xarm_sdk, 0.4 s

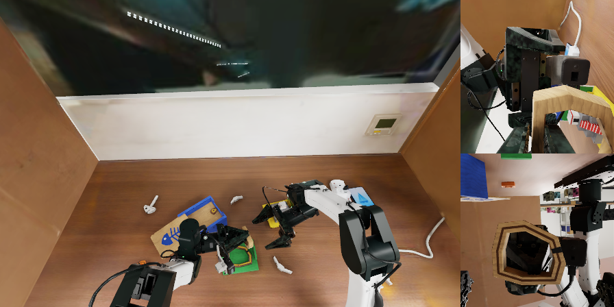R 269 -18 163, -35 89 -30, -94 -35 6, 87. L 251 42 178, 18 -98 -5, -8 4 -100, 8. Camera -49 68 882, 69 2 -72, 0 -100 -3
right.set_servo_cartesian([269.4, -18.4, 163.3, 169.5, 72.2, -79.7])
right.set_gripper_position(845)
left.set_servo_cartesian([251.4, 42.4, 177.6, -93.1, -3.9, -169.7])
left.set_gripper_position(73)

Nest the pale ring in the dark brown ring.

right.set_servo_cartesian([269.6, -18.5, 163.1, 169.4, 72.2, -79.8])
right.set_gripper_position(850)
left.set_servo_cartesian([246.5, 35.2, 166.4, -91.2, -5.5, -170.8])
left.set_gripper_position(0)
